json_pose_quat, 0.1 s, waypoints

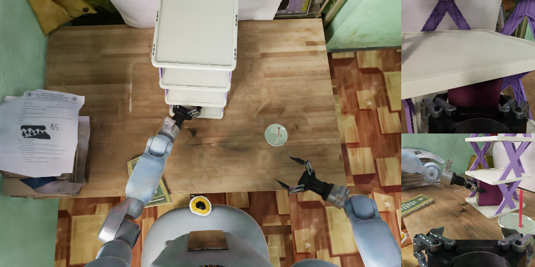R 308 -307 190, 54 77 -34, 82 -57 0, 102. L 646 27 100, 82 -46 -33, -49 -87 0, 89. Camera 183 11 1324, 23 -1 -97, -3 -100 0
{"right": {"position": [0.308, -0.307, 0.190], "rotation": [0.264, -0.726, -0.379, -0.509], "gripper": 0.102}, "left": {"position": [0.646, 0.027, 0.100], "rotation": [0.148, 0.790, -0.207, 0.557], "gripper": 0.089}}

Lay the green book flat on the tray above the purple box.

{"right": {"position": [0.308, -0.306, 0.190], "rotation": [0.266, -0.727, -0.381, -0.506], "gripper": 0.103}, "left": {"position": [0.644, 0.030, 0.096], "rotation": [0.145, 0.793, -0.204, 0.556], "gripper": 0.094}}
